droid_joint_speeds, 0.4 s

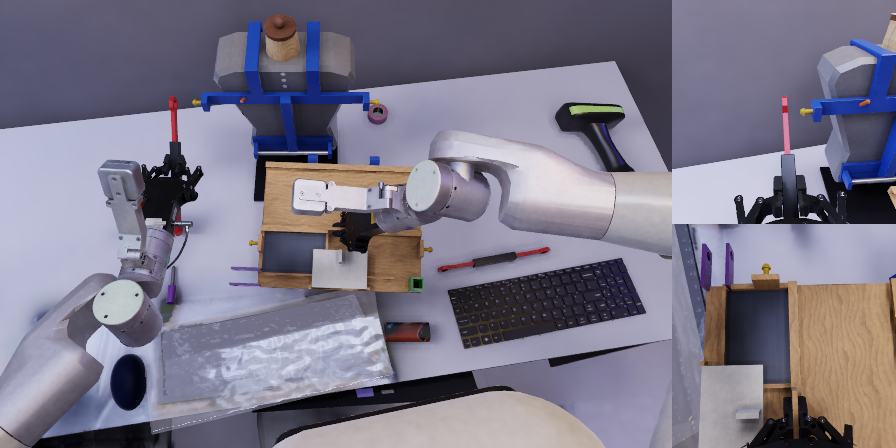R joints 78 48 -91 -113 59 51 12, 402 -41 146, 27 45 -85, 95 -25 16, 5. L joints -42 65 68 -114 -69 -3 33, 544 196 210, 95 -24 -20, -25 -97 0, 14. Camera 124 29 848, 38 -9 -92, -22 -98 0

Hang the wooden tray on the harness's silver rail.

[-0.03, -0.42, 0.03, 0.24, 0.05, 0.11, -0.15, 1.00, 0.00, 0.00, 0.00, 0.00, 0.00, 0.00, 0.00, 1.00]
